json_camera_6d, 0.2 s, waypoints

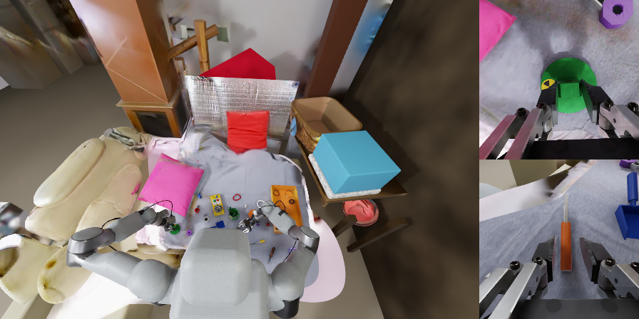R -28 518 1252, -74 65 18, -48 -70 54, 31. L -463 485 1279, 22 55 80, 37 71 -59, 26. Camera 1330, 2 -65 -76
{"right": {"position": [-0.028, 0.518, 1.252], "rotation": [-0.470, -0.313, -0.825, -0.478, -0.696, 0.536], "gripper": 0.031}, "left": {"position": [-0.463, 0.485, 1.279], "rotation": [0.901, -0.431, 0.052, 0.375, 0.712, -0.594], "gripper": 0.026}}

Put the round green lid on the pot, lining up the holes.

{"right": {"position": [-0.029, 0.518, 1.251], "rotation": [-0.470, -0.312, -0.826, -0.478, -0.697, 0.535], "gripper": 0.032}, "left": {"position": [-0.462, 0.468, 1.259], "rotation": [0.903, -0.428, 0.050, 0.370, 0.712, -0.596], "gripper": 0.000}}
